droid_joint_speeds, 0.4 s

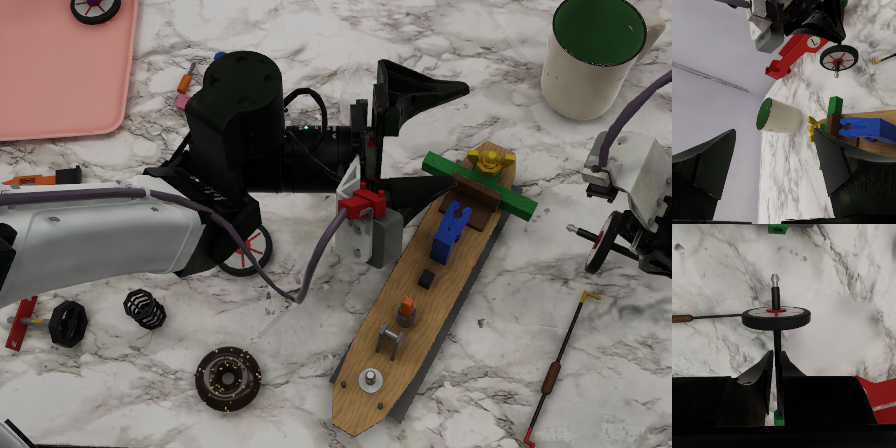R joints 4 71 44 -42 -21 -59, 248 -263 87, 31 37 -88, 89 -44 13, 8. L joints -38 102 48 49 52 62, 312 -63 186, 4 -100 -7, -54 4 -84, 85. Camera 1 -1 697, 41 6 -91, 4 -100 -5

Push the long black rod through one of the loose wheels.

[0.14, 0.10, 0.02, 0.10, 0.05, 0.17, 1.00, -0.60, -0.49, -0.28, -0.42, -1.50, -0.95, 0.34]
